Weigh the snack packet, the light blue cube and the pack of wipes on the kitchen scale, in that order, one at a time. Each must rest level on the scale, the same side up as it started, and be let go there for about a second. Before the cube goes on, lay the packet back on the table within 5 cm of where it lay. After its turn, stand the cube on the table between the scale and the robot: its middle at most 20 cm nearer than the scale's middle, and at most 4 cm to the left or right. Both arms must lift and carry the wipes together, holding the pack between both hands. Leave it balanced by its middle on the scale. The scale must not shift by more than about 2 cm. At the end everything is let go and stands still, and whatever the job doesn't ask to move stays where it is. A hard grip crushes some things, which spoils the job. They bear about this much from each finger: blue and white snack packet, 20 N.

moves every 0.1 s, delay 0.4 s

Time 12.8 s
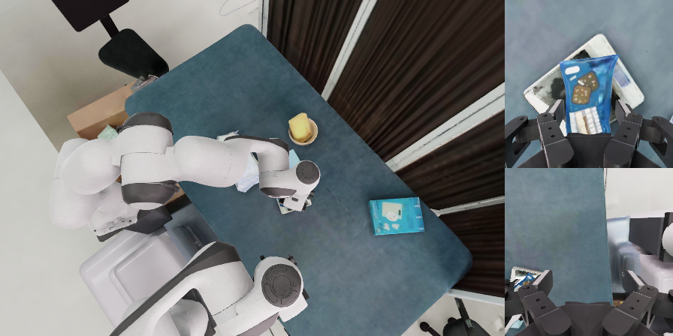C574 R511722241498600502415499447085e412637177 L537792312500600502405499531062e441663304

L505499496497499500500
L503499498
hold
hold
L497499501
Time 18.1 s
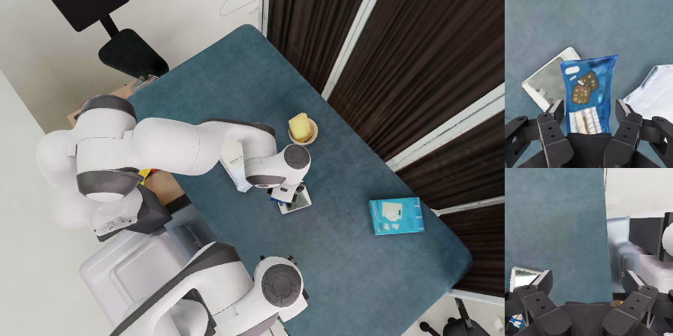C574 R511722241498600502415499447085e412637177 L523771314497600499405498530062e424646306

L470496516501500497500
L469496517501500497500
L468495517501500496500
L463496519501500496500
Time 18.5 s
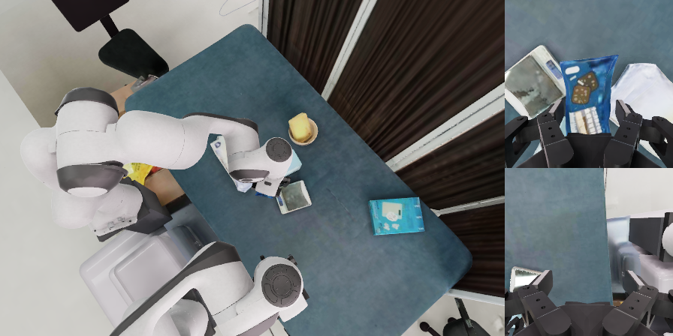C574 R511722241498600502415499447085e412637177 L512771318497600499405497530062e417641307

L471496516501500496500
L470496517501500496500
L469495517501500496500
L464496519501500497500
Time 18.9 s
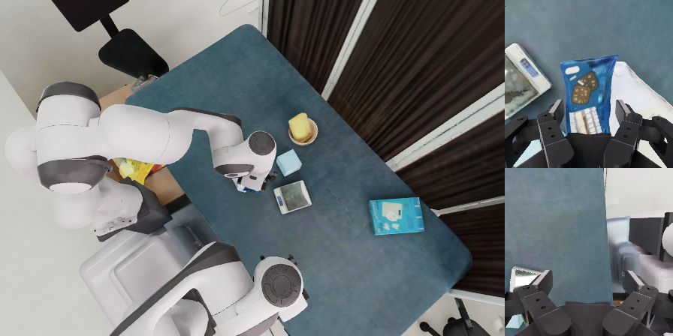C574 R511722241498600502415499447085e412637177 L500771323497600499405497530062e410637308

L473496516502500497500
L471495517502500496500
L470495518502501496500
L465495521502501496500
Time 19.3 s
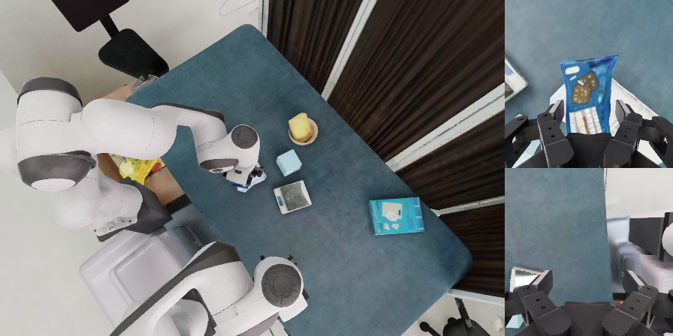C574 R511722241498600502415499447085e412637177 L489772327497600498405497530062e403634308

L473495518502501496500
L472494520502501496500
L470494520503501496500
L465494522503501497500
